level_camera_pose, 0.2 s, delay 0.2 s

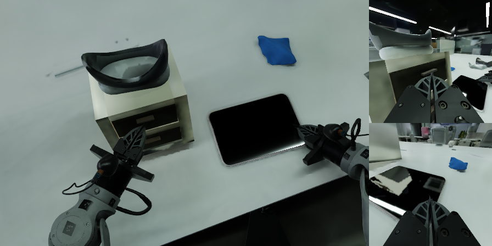R 255 861 346, -54 51 67, 77 -1 63, 0. L -129 693 288, 44 6 90, 90 0 -44, 0. Camera 875, -5 92 39, 100 5 0
R564715336446551567577499563000 L468673322544506590590500456000

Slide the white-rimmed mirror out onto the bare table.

R568717336447553567579500562000
